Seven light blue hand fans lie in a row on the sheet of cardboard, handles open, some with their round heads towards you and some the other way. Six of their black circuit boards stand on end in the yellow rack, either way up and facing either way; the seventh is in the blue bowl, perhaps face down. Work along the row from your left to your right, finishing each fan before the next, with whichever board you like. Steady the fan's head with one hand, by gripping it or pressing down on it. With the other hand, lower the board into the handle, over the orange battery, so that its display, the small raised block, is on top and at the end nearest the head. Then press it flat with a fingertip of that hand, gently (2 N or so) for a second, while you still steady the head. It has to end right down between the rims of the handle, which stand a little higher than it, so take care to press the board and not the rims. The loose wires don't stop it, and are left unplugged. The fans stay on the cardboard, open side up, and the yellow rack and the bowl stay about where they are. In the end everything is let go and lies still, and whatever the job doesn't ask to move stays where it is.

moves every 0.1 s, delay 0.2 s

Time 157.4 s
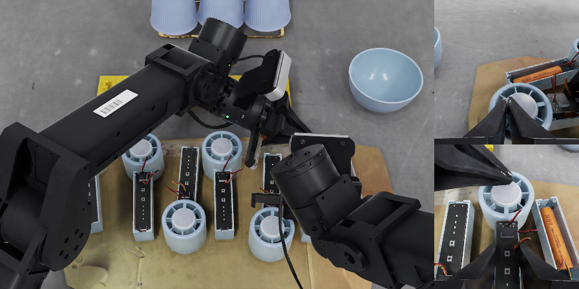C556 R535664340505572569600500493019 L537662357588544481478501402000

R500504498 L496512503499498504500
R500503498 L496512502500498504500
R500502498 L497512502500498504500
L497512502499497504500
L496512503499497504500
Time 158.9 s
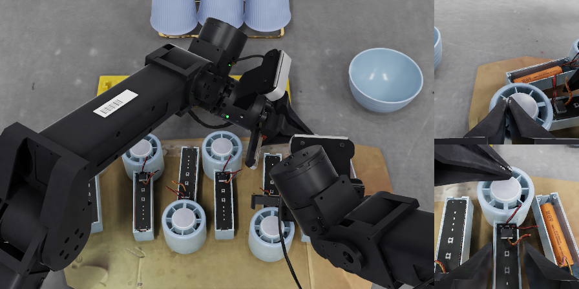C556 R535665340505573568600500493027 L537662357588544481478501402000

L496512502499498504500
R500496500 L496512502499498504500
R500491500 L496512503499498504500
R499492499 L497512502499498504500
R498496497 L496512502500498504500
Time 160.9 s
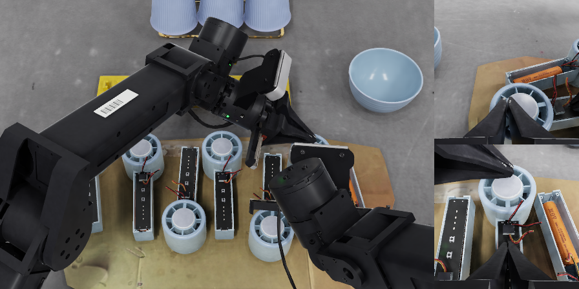C556 R534666339505569572600502492000 L537662357588544481478501402000

R502511493495499499500 L496512503499497504500
R502511493495499499500 L496512502499498505500
R502511493495498499500 L496512503499498505500
R502511493495498499500 L496512503499497504500
R502511493495498498500 L496512503499497504500
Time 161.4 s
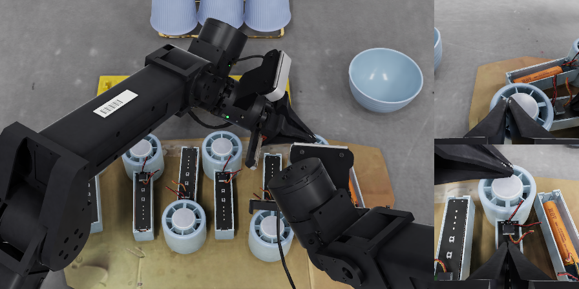C556 R534666339505569572600502491000 L537662357588544481478501402000

R502511493495498498500 L496512503499497504500
R502511493495498498500 L496512503498498504500
R502511493495498498500 L496512503498498504500
R502511493495499498500 L496512502499498504500
R502511493495499499500 L496512502499498504500
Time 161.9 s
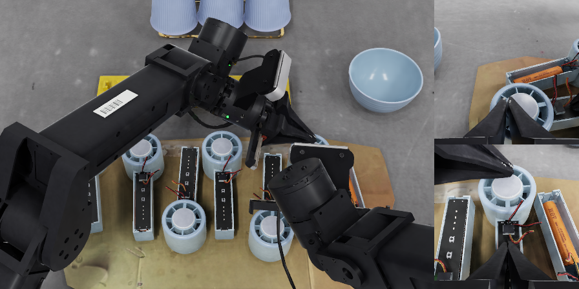C556 R534666339505569572600502491000 L537662357588544481478501402000

R502511493495498499500 L496512502499498504500
R502511493495498499500 L496512502499497504500
R502511493495498499500 L496512502499497504500
R502511493495498499500 L496512502499498504500
R502511493495498499500 L496512503498498505500
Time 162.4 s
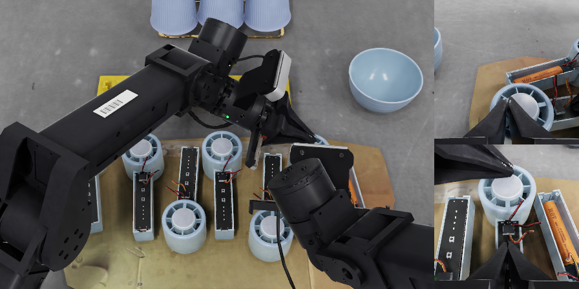C556 R534666339505569572600502491000 L537662357588544481478502402000

R501511493495498498500 L496512502498498505500
R501511493495498498500 L496512502499498504500
R502511493495498498500 L496512502499497504500
R502511493495498499500 L496512502499497504500
R502511493495498499500 L496512502499498504500
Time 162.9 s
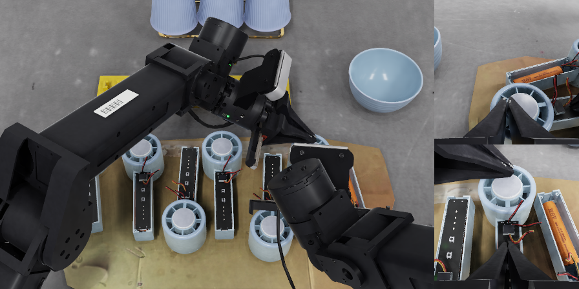C556 R534666339505569572600502491000 L537662357588544481478501402000

R502511493495498498500 L496512502499498504500
R502511493495498498500 L496512502499498504500
R502497496495498498500 L497510502499498504500
R501484498495498498500 L497508501499498504500
R501478498496499499500 L498497500499498504500
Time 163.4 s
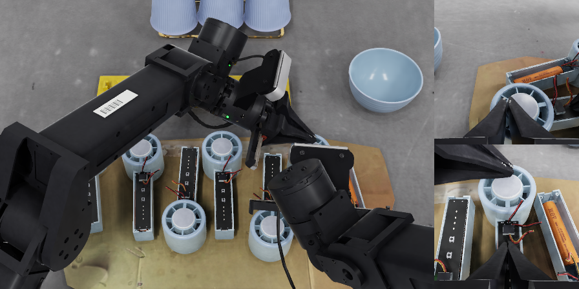C556 R534666339505570571600502492000 L537662357588544481478501402000

R501473502 L499486498499498504500
R501482503501500500539 L499479498498498503500
R501490503502500500539 L500472498
R500494503502500500529 L495462493499502496500
R499494504502500500509 L491454489500503493500
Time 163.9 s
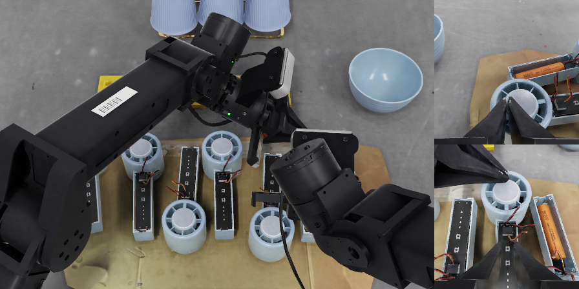C556 R535661338505574567600500493030 L535661358583553485484498401000

R499494504 L484451486501500496500
R499493504 L482451483502497499500
R500495503 L486457484502497499500
R500496502 L487460481502495498500
R500497502 L484463477502493498500
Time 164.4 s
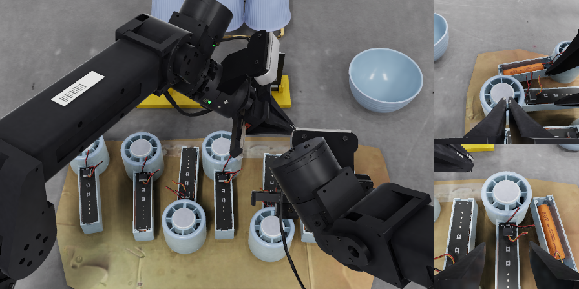C556 R534660338504574567600500493039 L525648352580560491491497400000

R501498502 L487461480503494497500
R501498501 L489460478504494496500
L488465472503494496500
L490465472503494495500
R498496507505500500500 L491466471503493494500
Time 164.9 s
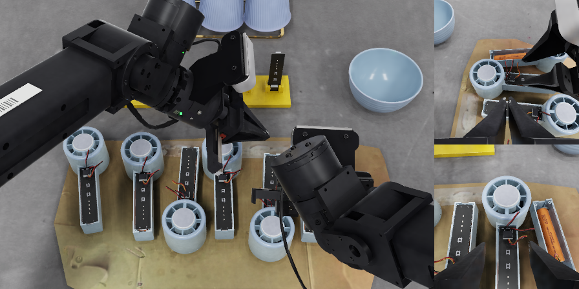C556 R534659338505573568600500493039 L515641343575566504506500400000

R497491515509500499500 L491469468503492493500
R496489519512499499500 L491468467503493493500
R494492525511498499500 L493469467504493492500
R492495532511498499500 L493473465504492491500
R491496536511499499500 L494474464503492491500
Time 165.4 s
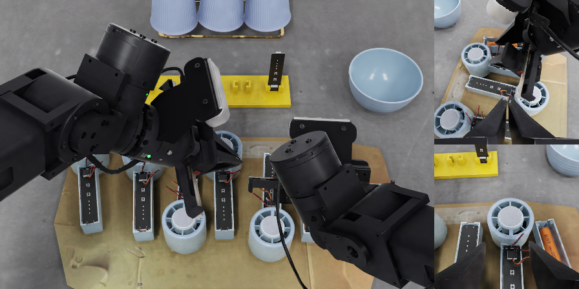C556 R533655345504564577600501494039 L506635329571567520523504403000

R491495537511499499500 L495475465503492490500
R491496538510499499500 L495477464503491489500
R490497538510498499500 L495479464503491488500
R490498538510498500500 L497480467503491487500
R490498537510498500500 L500482472503491487500
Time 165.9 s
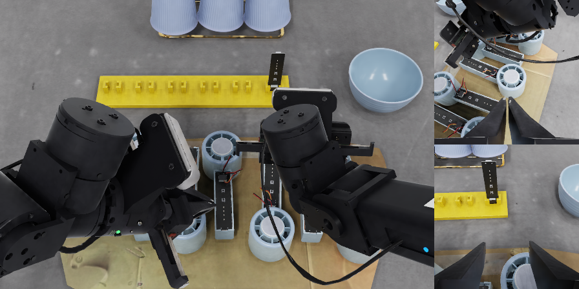C556 R529654363505550586600499495039 L498633313568564536542508409000

R491499532509498500500 L502482476502493487500
R492500523507497500500 L503482482502496488500
R493502519506497500500 L506483487502497488500
R494504517506498500500 L508484490501498488500
R495505515505498499500 L509484492501499488500
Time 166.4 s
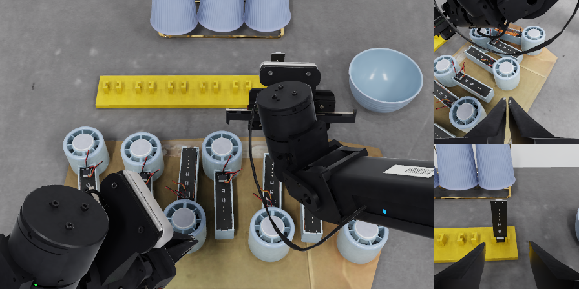C556 R527653377504538593600499496039 L495632304565558550556508418000

R496505512504498499500 L509482492501500489500
R496503510504498500500 L509482492501501490500
R496504508503498500500 L509483492501502490500
R496504508502498500500 L509484492501502490500
R497505508502498500500 L510483492501502490500
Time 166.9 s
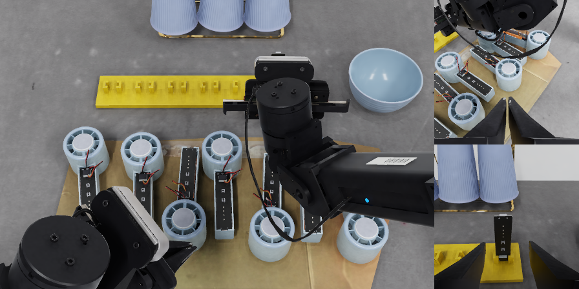C556 R526654383504530595600499496039 L494633303563555555563506422000

R497506508502498500500 L510483493501502490500
R496506504 L510483493501503490500
R496504501 L509483493501504491500
R497504500 L510482493501505491500
R497504500 L510482494501506492500
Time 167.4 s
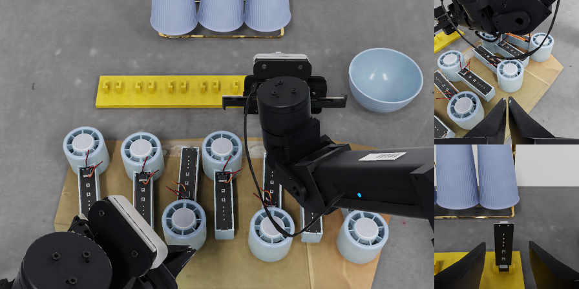C556 R526654385504527596600498496039 L494633303562553558566505425000

R497504500 L510483494501506492500
R497505500 L510483493500506492500
R497504500 L508487495500505494500
R499502500 L505491497500503496500
L502495498
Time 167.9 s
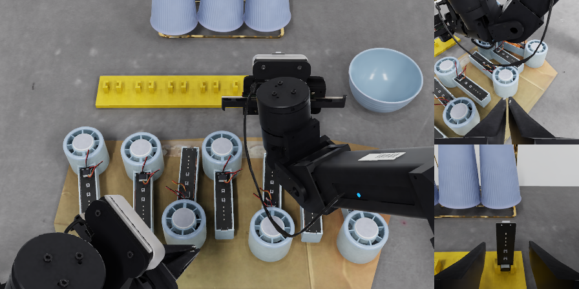C556 R525655385503528596600499498039 L496630302567549556563502423000

L501497499
hold
hold
hold
hold
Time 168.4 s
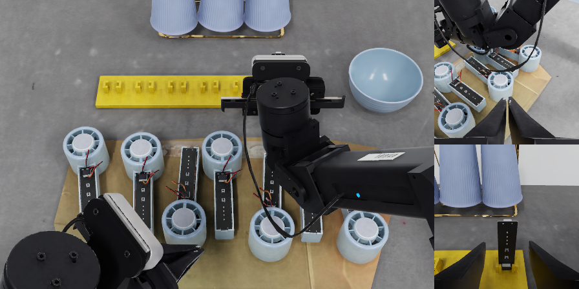C556 R525655385502528596600499498039 L497629301568548555563501422000

R500506508502500500500
R500511515503500501500
R501511516503499501500
R500505515504499501500
R499501510503500501500
R499500505
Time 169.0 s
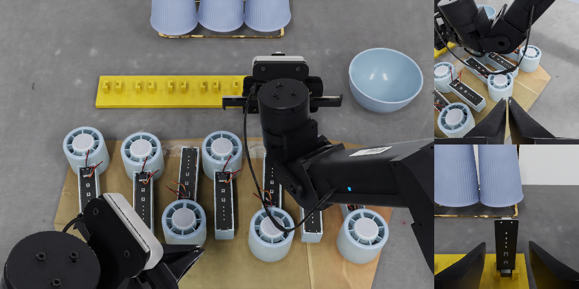C556 R526659392502524597600500498039 L497629301568548555563501422000

R499500502501500500471
R500501501500500500471
R500501500500500500483
R500501500500500500491
R500501500500500500491
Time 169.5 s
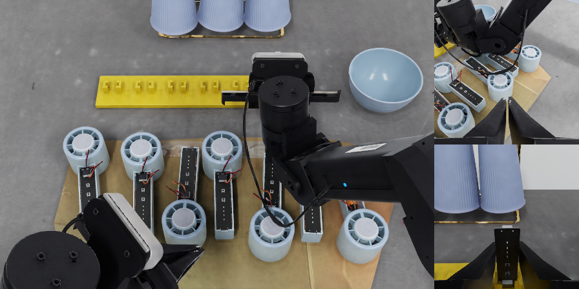C556 R525659393501523597600500498019 L497629301568548555563501422000

R500501500500500500491
R500498500
R500496500
R500492499
R500488499
R500481500
R500478500
R500484500
R500492500
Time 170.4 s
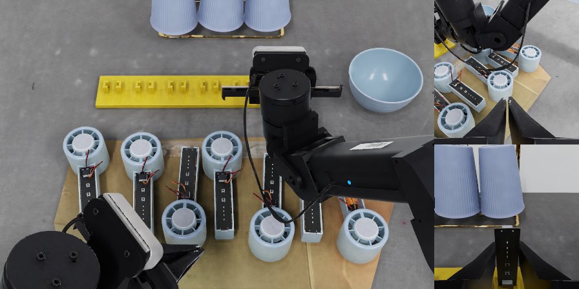C556 R525654393502523597600500498019 L497629301568548555563501422000

R500498499
R500497499
R500497500
R500497500
R500497500
R499497500
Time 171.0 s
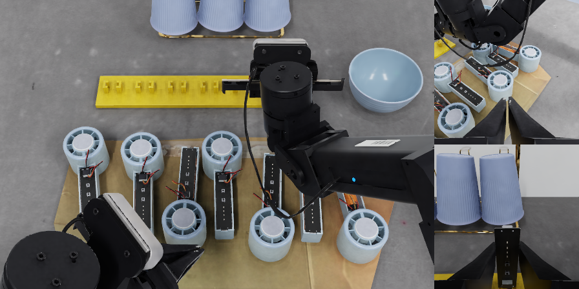C556 R525652393502523597600500498019 L497629301568548555563501422000

R500499500
hold
hold
R500496498493498500490 L504501502
R501493496487497501490 L509502503
R504490492483496501490 L514504504
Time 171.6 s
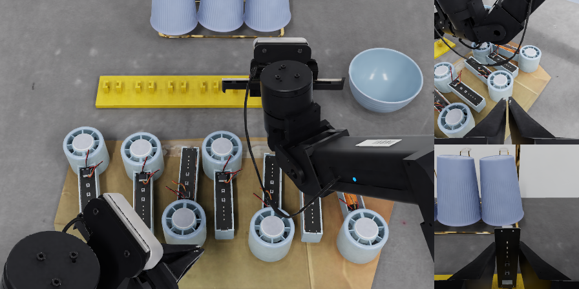C556 R525652392501526597600499499019 L497629302568548555563501422000

R506494488480496501490 L516505505
R508497483479496501490 L519507508
R510497479478496501490 L522508509
R512498474478496501490 L526510509
R513498471478496502490 L528511510
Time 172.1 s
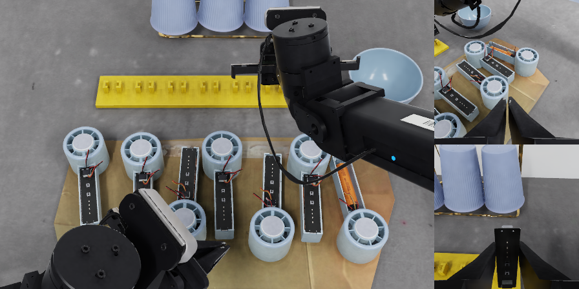C556 R528645387494551586600502506019 L506633304569548554562500421000

R514500469478496502490 L529511511
R515502468478496501490 L529510511
R515505466478496501490 L530510511
R515507465479496501490 L529512510
R515509465479496501490 L529513510
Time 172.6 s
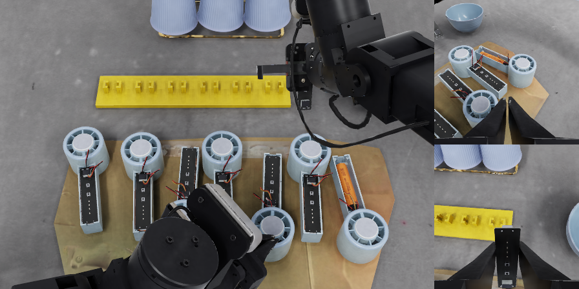C556 R534643373487576563599507511019 L520639309569549554562500421000

R515511466479496501490 L529513510
R515513467479496501490 L529513510
R514515468479495501490 L529514510
R513518470479495501490 L529515510
R511521473479495501490 L527515510
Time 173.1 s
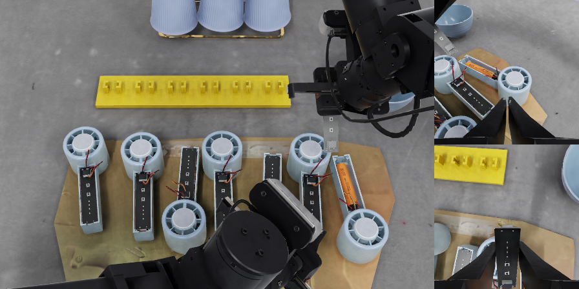C556 R542648357482593532598515513019 L536646314569548554562500421000

R507514482486496500490 L517510506
R504511486488497501490 L514510505
R503511489488497501490 L515510505
R504513489488497501490 L514513504
R504510490490498500490 L510510503
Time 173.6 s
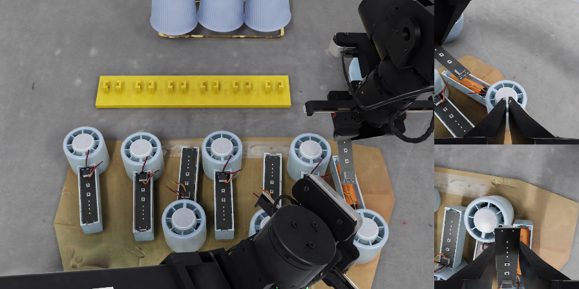C556 R545653351479597512597519514019 L544649317569548555562500421000

R502507492491498500490 L508509503
R501507494492498500490 L506510502
R501508494492498501490 L505511501
R501507495492498501490 L505510501
R501506495492498501490 L506509502
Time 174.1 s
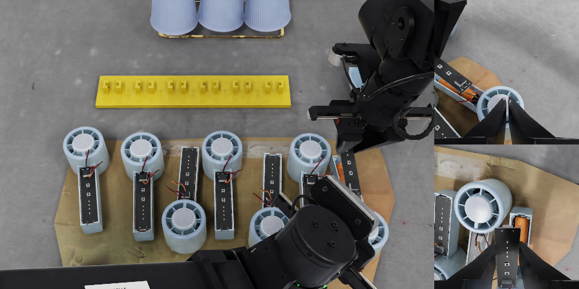C556 R546657348478598499597521514019 L548653318569548554562500421000

R501507494492498500490 L505509502
R501505494494499500490 L503508501
R501503496496500500490 L501506500
R500502497 L500505499
R500502498 L500505499
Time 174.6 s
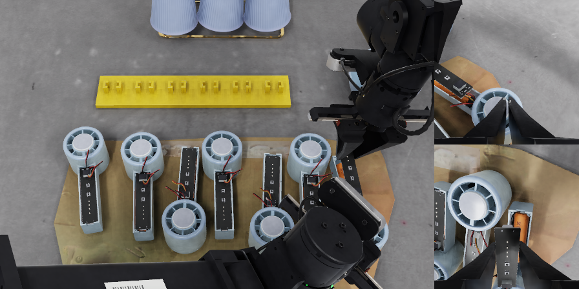C556 R546658347478597492596523514020 L550654319569548555562500421000

R500503497 L500505499
R500502497 L499505500
R500502498 L499503500
R500501499
R500501499
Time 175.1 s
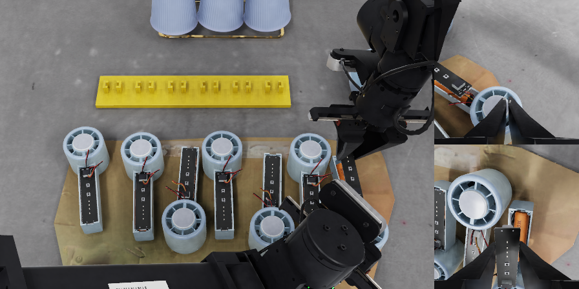C556 R546659347478597490596523514020 L550655319568548555562501422000

hold
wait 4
R501503501502499500490 L503510502
R502506501504499499490 L506519505
R502507502503500499490 L504519504
R502507503 L502510502
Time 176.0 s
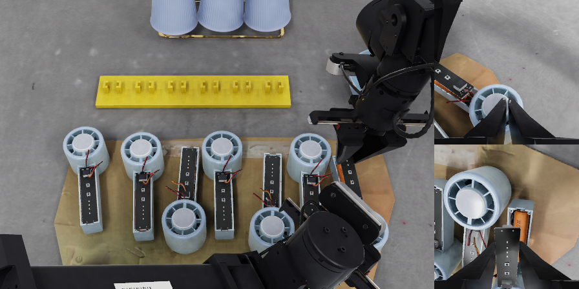C556 R546661346478597490596523514020 L551660319568549555562501422000

R502506502 L499507500
R502506501 L497510498
R502504501 L496513497
R502503501 L496515496
R502502502 L496515496498500504500
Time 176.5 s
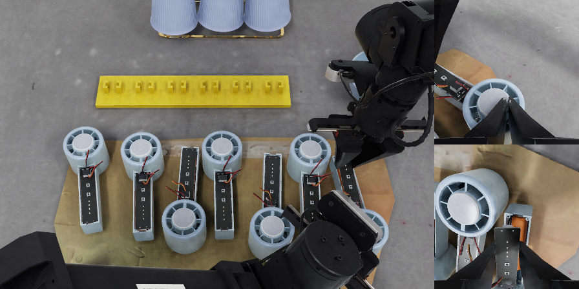C556 R546663346478597492596523515020 L552661320570545556563500422000

R502501501 L496515496498500504500
R503501501 L495514496498501504500
R504501501 L495514496497501505500
R505501501 L496514496497501505500
R505501501 L496514496497501505500
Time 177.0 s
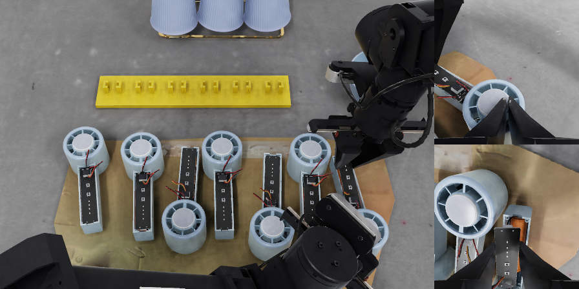C556 R547664347478597492596523514020 L552661320570543557563500423000

R505502500 L496513496497501505500
R505502500 L496513496497501504500
R504501500 L496513496498501504500
R503500501 L496512497498501504500
R503501500 L496511497498501504500
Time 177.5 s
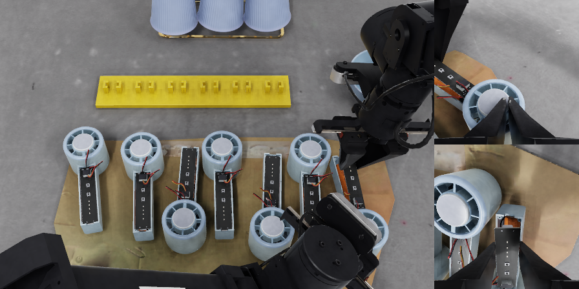C556 R548664347478597492596523514020 L552661320569544557563500423000

R503501499 L496511497498501504500
R503501499 L496511496498501504500
R503500499 L496511497498501504500
R503501498501500495490 L497511497498501504500
R503501498501501491490 L497512497498501504500
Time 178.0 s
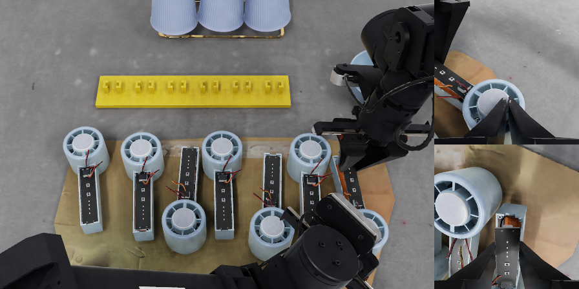C556 R548665346477597492596524514020 L552662320569544557563500423000

R502501499501502487490 L496512497498501504500
R502500500501503485490 L496511497498501503500
R501501501500503487490 L496511497498501503500
R500503500498503488490 L497511497498501504500
R501503500497503491490 L497511497498501504500
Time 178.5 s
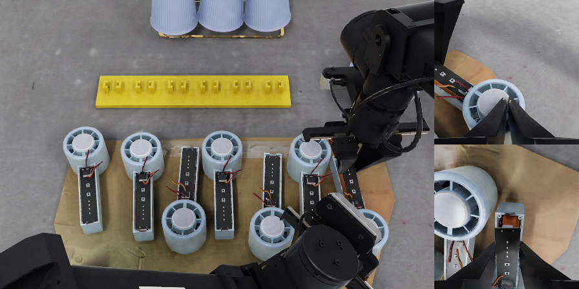C556 R548665346495600493599506513020 L552662320570544557563500423000

R501502500497502493490 L496512497498501504500
R502501500498501496490 L496511497498501504500
L497511496498501504500
L497511497498501504500
L496511497498501503500
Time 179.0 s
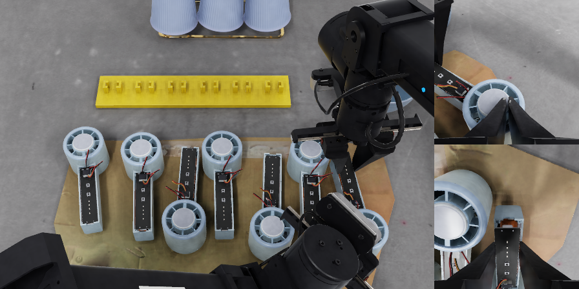C556 R548666347501600491599500512019 L552662320569544557563500423000

L496511497498501503500
L497511497498501504500
L497511497498500504500
L496511497498500504500
L496511497498500503500
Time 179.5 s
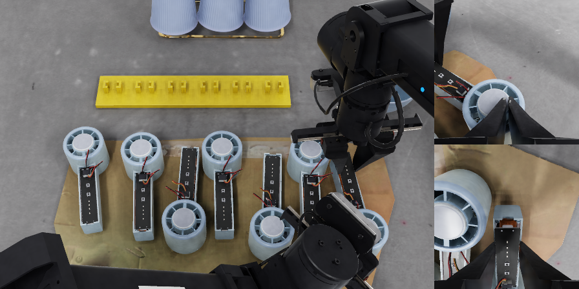C556 R548666346502600490599499511020 L552662320570544557563500422000

L496511497498500503500
L496511497499501503500
L497511497499501504500
L497511497498501504500
L497511497498501504500
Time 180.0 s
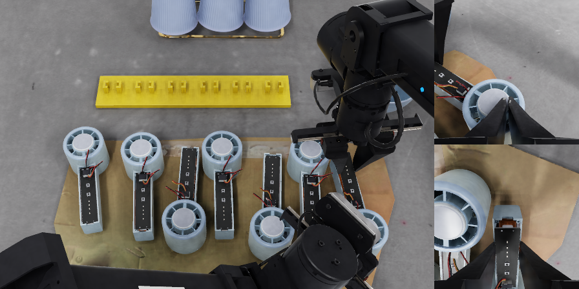C556 R548666346502600490599499511020 L552662320570544557563500422000

L497511497498501504500
L496511497498501504500
R500500499500500500514 L496512497498501504500
R500500499500500500508 L497511497499501504500
L496511497499501504500
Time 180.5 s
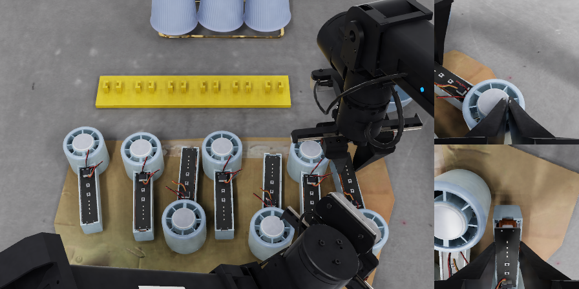C556 R548666346502600491599499511022 L552662320570544557563500422000

L496511497499501504500
L497511497498500504500
L497511497498500504500
L496511497498500504500
R500494500 L496511497499501503500
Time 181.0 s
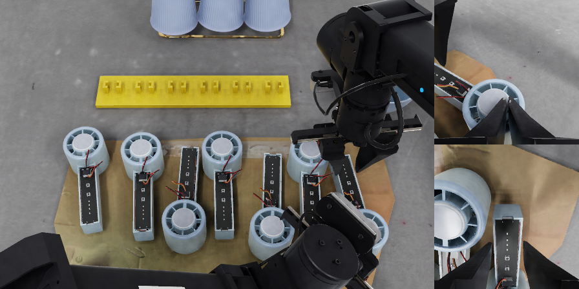C556 R548666346502599490599499511028 L552662320569544557563500423000

R500490501 L496511497499501503500
R501493490500501500473 L497511497498501504500
R502499480500500500473 L497511497498501504500
R502501479500500500487 L497512497498501504500
R500501487 L497511497498501504500
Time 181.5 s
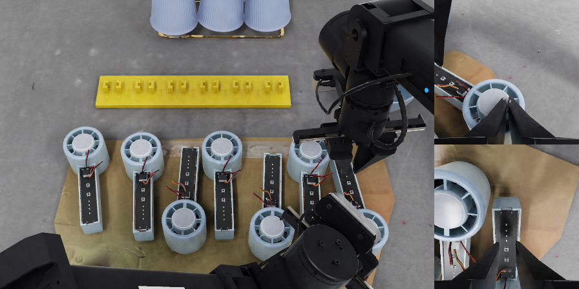C556 R549664340503599489599498511000 L552662320570544557563500422000

R500502492 L496511497498501504500
R500503494 L496511497498501503500
R500505498 L497511497498501503500
R499506501 L497511497499501504500
R499505502 L497511497499500504500
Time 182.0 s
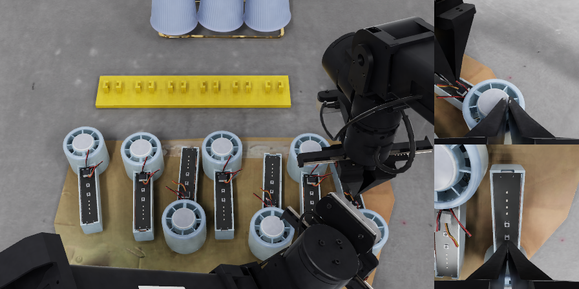C556 R549666336503599489599498511000 L552662320570544557563500422000

R499506501 L496511497498500504500
R500507500 L496511497498500504500
R500509500 L496511497498501504500
R500510500 L497512497498501504500
R500510500 L497512496498501504500
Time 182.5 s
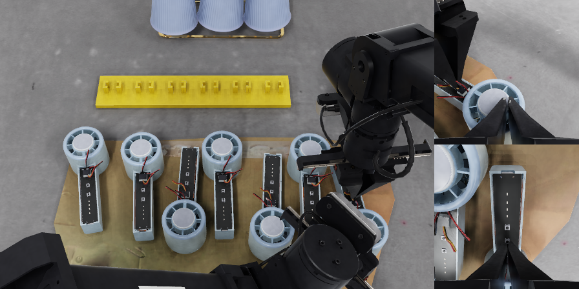C556 R549667337502600491599499511000 L552662320569544557563500423000

R500509500 L497511496498501503500
R500509500 L497511496498501503500
R500509499 L497511496498501504500
R500509499 L497511496498501504500
R500509499 L497512496498501504500
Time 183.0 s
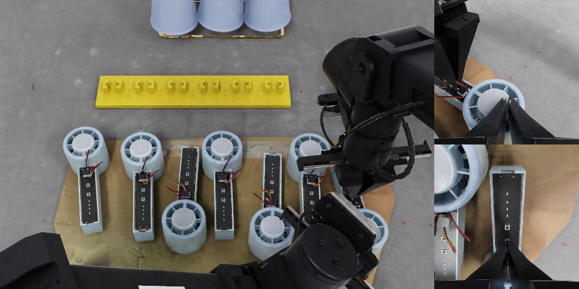C556 R549667337502600491599499511000 L552661320569544557563500423000

R500509499 L497512496498501504500
R500509499 L497511496499501503500
R500509499 L497511496498501503500
R500509499 L497511496498501504500
R500509499 L497512496498501504500
R500509499 L497512496498501504500
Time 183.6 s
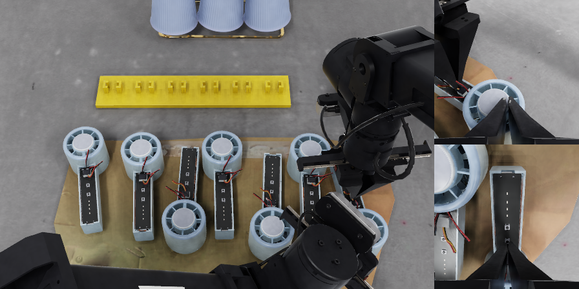C556 R549667337502600491599499511000 L552661320570544557563500423000

R500509499 L497511496498501504500
R500509499 L497511496498501504500
R500509499 L497512496498501504500
R500509499 L497512496498501504500
R500509499 L497511496498501504500
R500498500 L497509497498501504500
R499487501 L498507498498501504500
R500481501 L499496500499501503500
R500479500 L500485502
R501483497501500502540 L500478502
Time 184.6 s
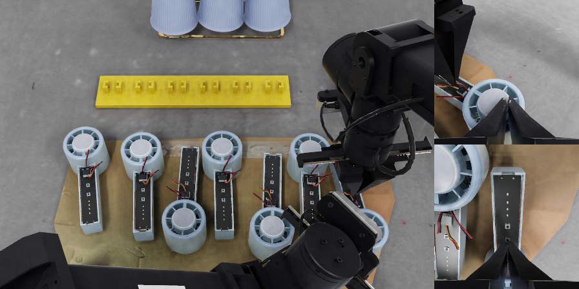C556 R549663338502600491599499511000 L552662320569546556563500422000

R501485498504500503540 L502471503
R502484498506499504540 L492468504500496495540
R502484498506499505540 L483464505498492491540
R503483498505499505540 L475464507498491488540
R503484497504499504530 L472468508500492489540
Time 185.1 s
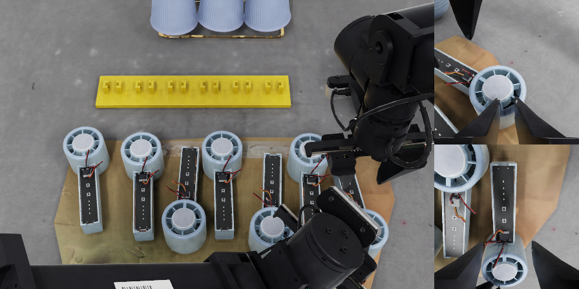C556 R550656336500600496599501510059 L545660317564556553564499423030

R502487497503499504513 L475471508501493489540
R503487496503499504500 L476470507502494489530
R504486495504499504500 L474470506502495489514
R504485494504499504500 L474470507503495489500
R505485495505499504500 L474471507503495489500
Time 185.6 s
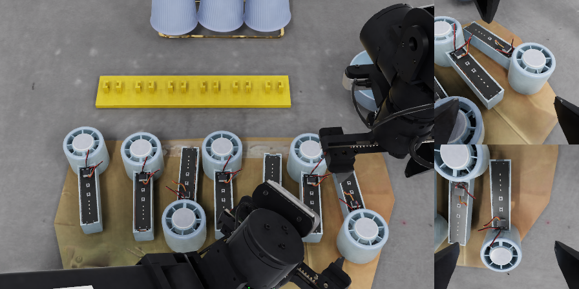C556 R552649334495600502599505510088 L528658317560558555571492430087

R506486494505498504500 L472472507503496489500
R506486494505498504500 L473472508503496490500
R506487494505498504500 L473472508504496490500
R506488493505499505500 L472474507504496491500
R507488493505499505500 L472475507504496491500
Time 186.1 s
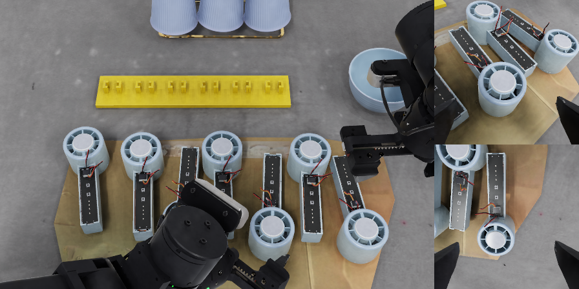C556 R556643330491599509599508512088 L510656317559559555575485435087

R507489493505498505500 L472475507504496491500
R508491492506498505500 L471476507504496491500
R508492492506498505500 L471476507505497492500
R508494492506498505500 L471476507505497492500
R509497492507498505500 L470476507505497493500
